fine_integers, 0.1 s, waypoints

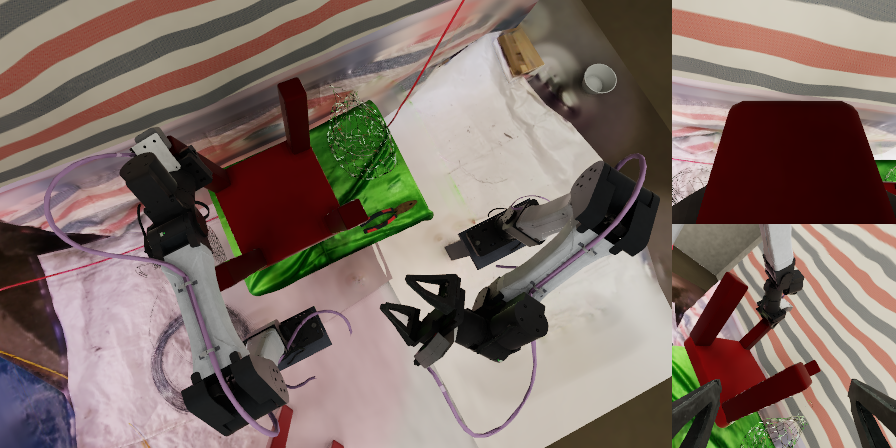R -5 48 755, 78 61 10, 29 -51 81, 89. L 417 299 678, 79 -12 -60, 1 -98 21, 45. Camera 51 138 1387, 15 -8 -99, -44 -90 0
-460,4840,75460,13654,14256,21671,8906,41671,29856,67807,26527,1436,13016,4485

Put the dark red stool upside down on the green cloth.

-496,4909,75546,13685,14256,21750,8915,42389,29732,66169,27011,1207,12918,0
